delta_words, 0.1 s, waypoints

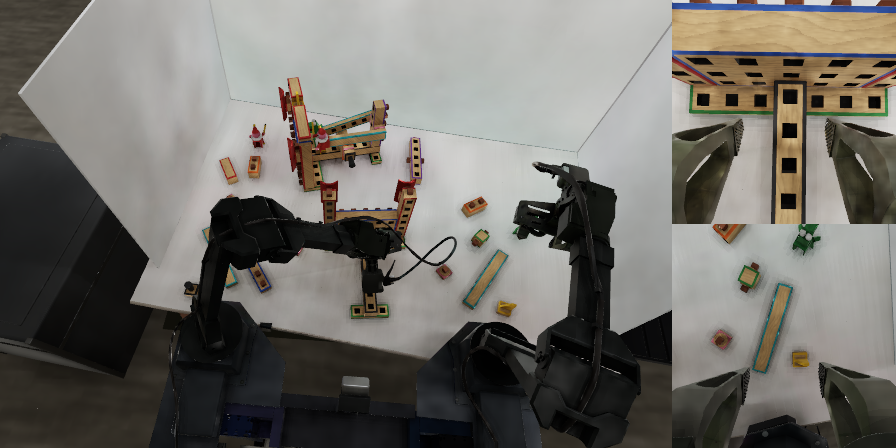R 422 730 386, 8 98 18, 93 -1 -37, 55. L 83 906 473, -2 87 50, 100 -1 5, 61. Camera 996, 1 87 50, 100 -1 0

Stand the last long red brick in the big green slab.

R up 1 away 1 tipaway 0 open 1 L right 8 down 6 away 5 cw 1 open 1
